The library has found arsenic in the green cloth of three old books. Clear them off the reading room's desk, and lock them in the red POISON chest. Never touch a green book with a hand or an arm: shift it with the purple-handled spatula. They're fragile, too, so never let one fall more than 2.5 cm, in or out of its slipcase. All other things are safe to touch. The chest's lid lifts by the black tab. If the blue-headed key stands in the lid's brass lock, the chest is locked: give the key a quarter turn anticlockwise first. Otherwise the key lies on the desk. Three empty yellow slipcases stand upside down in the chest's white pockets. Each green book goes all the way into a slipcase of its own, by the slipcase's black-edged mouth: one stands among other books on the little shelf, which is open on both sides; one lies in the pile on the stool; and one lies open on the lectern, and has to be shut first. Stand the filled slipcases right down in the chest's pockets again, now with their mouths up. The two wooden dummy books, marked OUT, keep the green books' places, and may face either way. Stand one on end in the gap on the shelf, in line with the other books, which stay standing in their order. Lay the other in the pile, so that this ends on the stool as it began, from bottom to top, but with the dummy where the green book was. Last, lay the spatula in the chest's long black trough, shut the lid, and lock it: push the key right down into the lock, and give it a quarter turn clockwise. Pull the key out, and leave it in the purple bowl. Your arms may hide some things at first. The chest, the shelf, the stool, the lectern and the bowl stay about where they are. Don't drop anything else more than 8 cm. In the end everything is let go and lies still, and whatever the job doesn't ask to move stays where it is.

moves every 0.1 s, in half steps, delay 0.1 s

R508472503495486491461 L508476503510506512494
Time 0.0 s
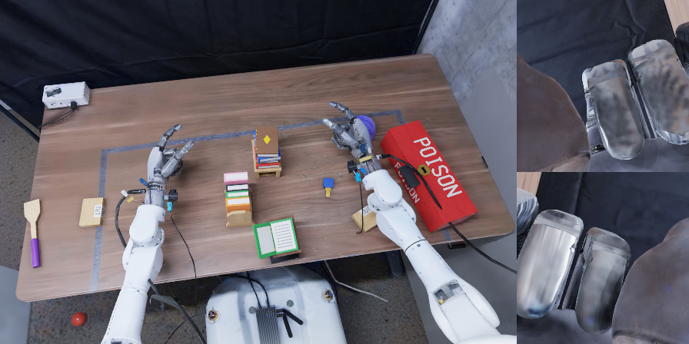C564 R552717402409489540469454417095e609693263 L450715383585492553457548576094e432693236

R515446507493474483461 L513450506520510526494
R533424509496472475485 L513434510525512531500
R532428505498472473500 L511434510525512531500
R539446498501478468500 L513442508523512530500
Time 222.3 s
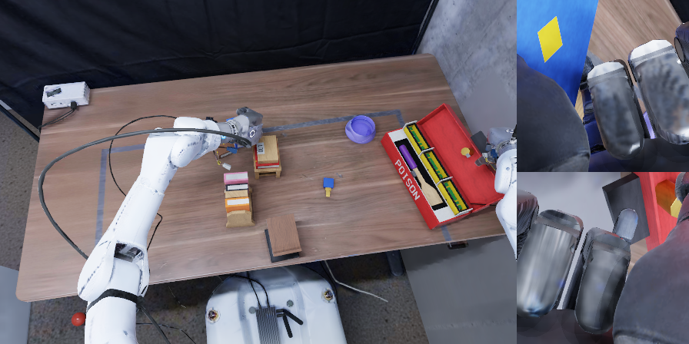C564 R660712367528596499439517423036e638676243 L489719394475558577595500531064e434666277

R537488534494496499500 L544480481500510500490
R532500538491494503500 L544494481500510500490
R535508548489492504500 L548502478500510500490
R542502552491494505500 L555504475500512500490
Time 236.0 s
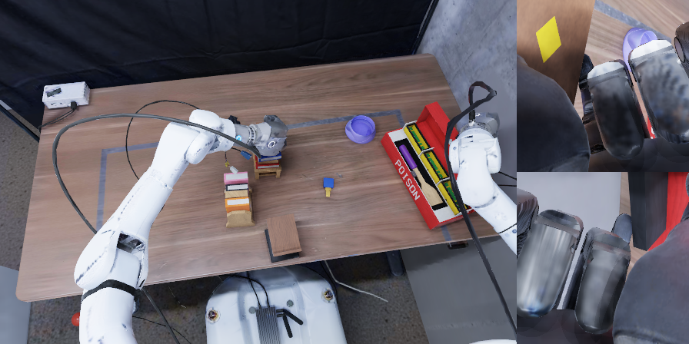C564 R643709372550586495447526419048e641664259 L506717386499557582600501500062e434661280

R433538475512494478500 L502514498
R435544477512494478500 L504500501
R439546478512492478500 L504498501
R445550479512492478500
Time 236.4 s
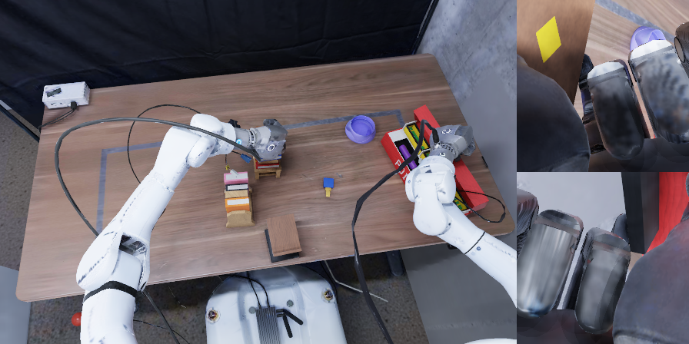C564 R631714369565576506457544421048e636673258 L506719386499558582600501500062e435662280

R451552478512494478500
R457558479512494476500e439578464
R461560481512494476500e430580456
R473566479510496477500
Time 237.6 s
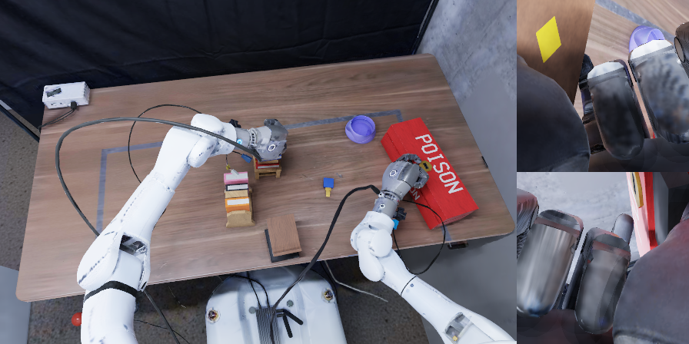C564 R618734364585545526485570430048e612697247 L507719386500558582600501500062e435662280

R494514499503498492500
R496514499503498492500e473514493
R498508500e481510493
R503506496
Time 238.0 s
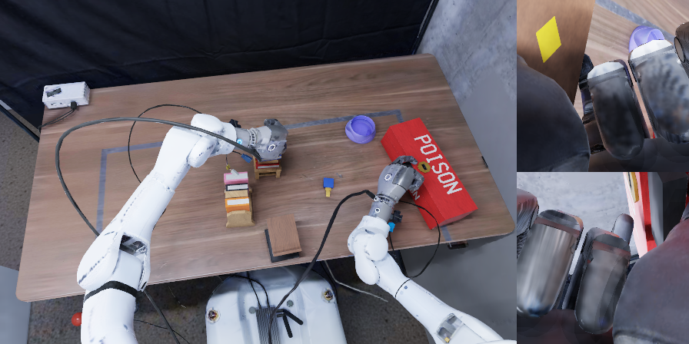C564 R617736364587541529489572431048e609698247 L507719386500558582600501500062e435662280

R504502499
hold
hold
hold
R473500492500500500491 L500500502500500498523
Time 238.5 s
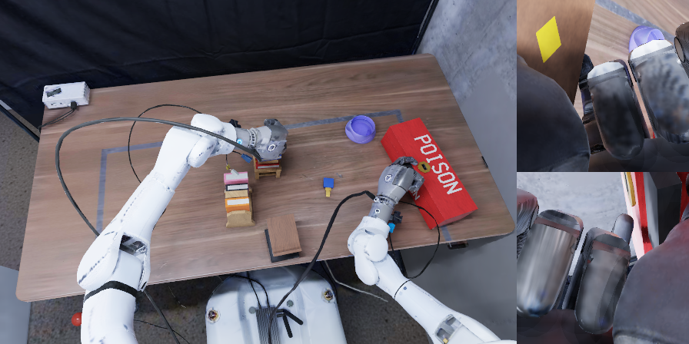C564 R617736364587541529489572431048e608699246 L507719386500558582600501500062e435662280

R446500483498498500491 L500500500500500498523
R436506483492488501500 L498498500500500500518
R445508489488480500500 L498494498
R456508495484472497500 L496472499
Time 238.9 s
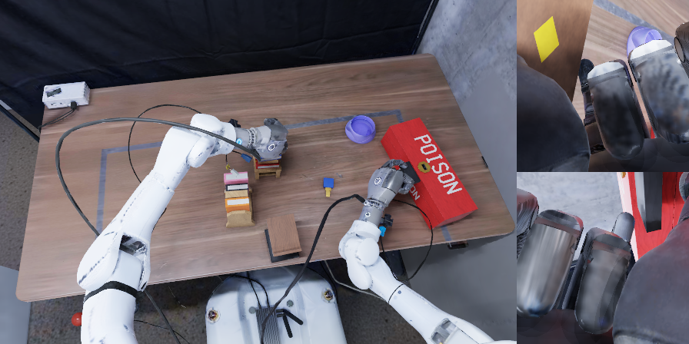C564 R608736361585541531492570429041e608699244 L507719386500557582600500500079e435662280

R458508499480466497500 L492452499
R462506500480466497500 L476438500
R464504500482468497500 L460434499
R472502499488478498500e540474490 L460448499
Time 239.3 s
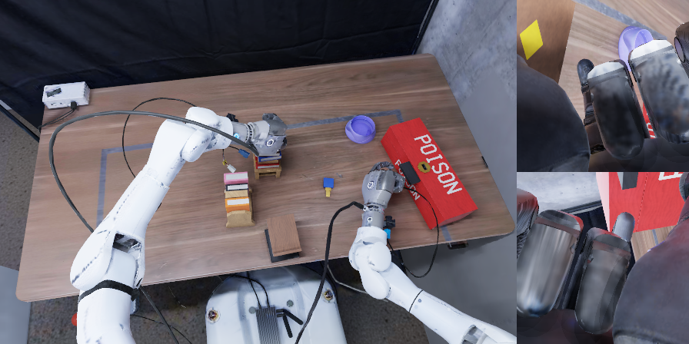C564 R600738362577545545512558420041e621692242 L504709385500558582600500500079e432658280

R476502498490480496500e532476493 L454452498
R476504498488478498500 L446452493
R480504501486476498500 L436448496
R484498501492486499500 L454464498
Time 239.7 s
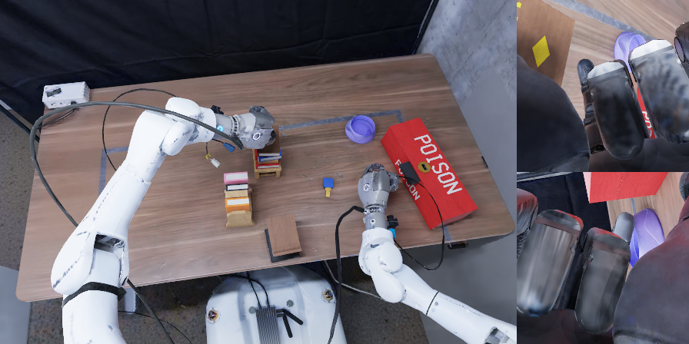C564 R595739362570549552525551418041e629686242 L495700384500558582600500500079e427655279

R480500501488480496500 L478484500
R469506501482470497500 L496498497
R465502504481466495500
R463500504483464495500
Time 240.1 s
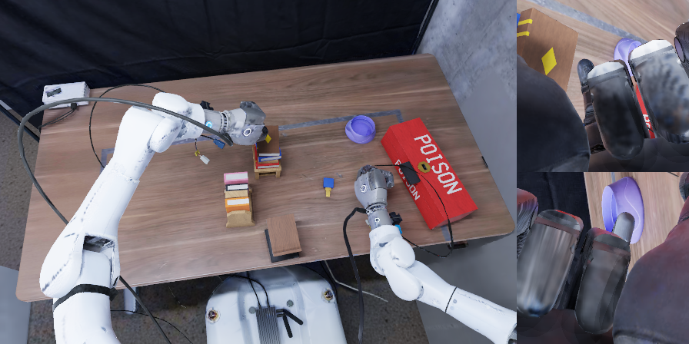C564 R590741362562554558541541418041e637677244 L492698384500557582600500500079e424653278

R463500506482464497500
R465498506480466497500
R462498508481464495500
R464494510483464495500
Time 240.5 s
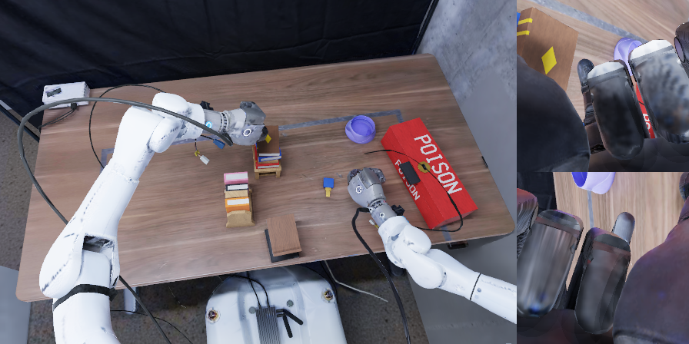C564 R582743362547562563562528426041e643665249 L492698384500557582600500500079e424653278

R466496511483466495500e511464522
R466496513482466497500e505478519
R469496515482466497500
R473496518483466495500
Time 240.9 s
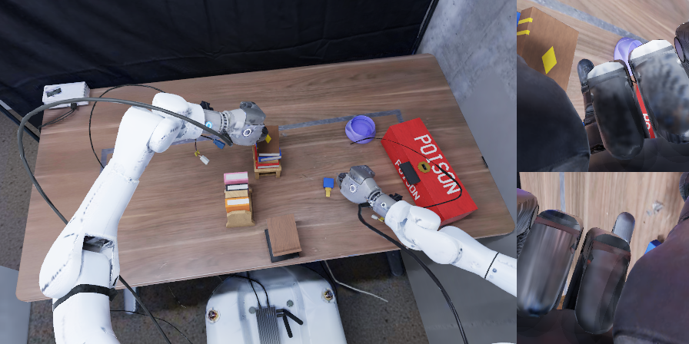C564 R575744362534569564577518439041e645659254 L492698384500557582600500500079e424653278

R471494517483466495500
R469496517482468497500
R467496517482468497500e472526546
R465498518482466497500e465530555
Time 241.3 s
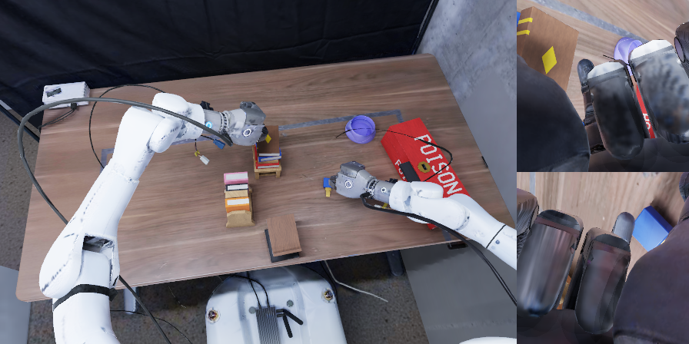C564 R567746363519579559592507461041e642659263 L492698384500557582600500500079e424653278

R481492519492482499500
R484490522494486499500
R481502507488480498500
R476500508488478498500
